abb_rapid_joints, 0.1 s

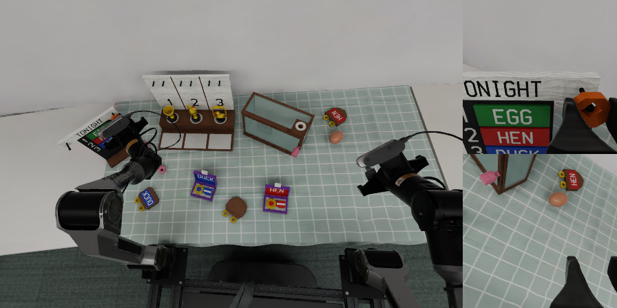R joints 1 45 -45 1 54 -31, 221 -298 249, 61 -1 -79, 40 -86 32, 34. L joints 2 97 -38 -50 -59 27, 407 442 201, 75 65 -13, 65 -76 -1, 28. Camera 0 0 850, 39 10 -91, 2 -100 -9
T_ROB_R: MoveAbsJ [1.4,45.4,-44.5,1.0,54.4,-31.0], vmax, fine, tool0;
T_ROB_R: g_MoveTo 33.7;
T_ROB_L: MoveAbsJ [2.2,97.4,-38.1,-49.8,-59.1,27.3], vmax, fine, tool0;
T_ROB_L: g_MoveTo 27.6;

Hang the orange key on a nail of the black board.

T_ROB_R: g_MoveTo 34.4;
T_ROB_L: MoveAbsJ [2.3,97.4,-38.1,-49.7,-58.9,27.3], vmax, fine, tool0;
T_ROB_L: g_MoveTo 0.0;
